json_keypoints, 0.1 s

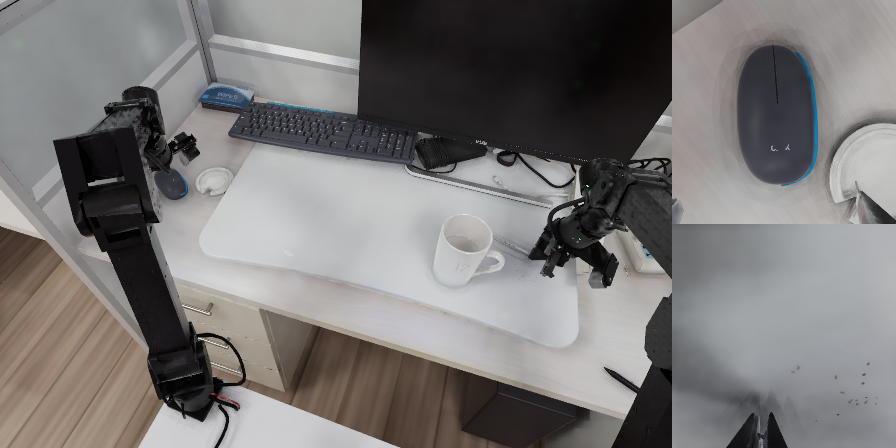R 426 -187 75, 10 30 -95, -96 28 -1, 6. L 364 580 84, 28 30 -91, 86 -50 10, 88. Camera -125 8 754, 57 21 -79, 34 -94 0
{"right": {"points": [414.8, -223.1, 188.7, 438.9, -191.0, 74.9, 414.0, -183.6, 74.7]}, "left": {"points": [330.8, 543.3, 193.7, 410.5, 552.5, 89.4, 317.9, 606.7, 79.2]}}

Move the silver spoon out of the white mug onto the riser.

{"right": {"points": [412.7, -224.3, 185.6, 431.4, -191.2, 71.4, 412.2, -185.4, 71.7]}, "left": {"points": [330.5, 543.2, 193.4, 410.3, 552.4, 89.3, 317.8, 606.7, 78.9]}}
